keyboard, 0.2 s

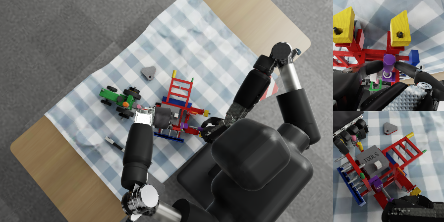R 146 990 26, -64 76 14, -17 3 -98, 14, tips 18 31 144, 0 72 137, -2 40 81, -17 39 79, -33 39 78. L -24 919 41, -5 98 -21, 97 -1 -25, 14, tips 4 33 145, 19 73 135, 14 40 79, 28 40 75, 44 41 72. Camera 1104, 0 99 10, 100 0 0

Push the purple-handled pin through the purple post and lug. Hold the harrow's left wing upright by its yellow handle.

R> a3 r1 s2 x14 L> x14
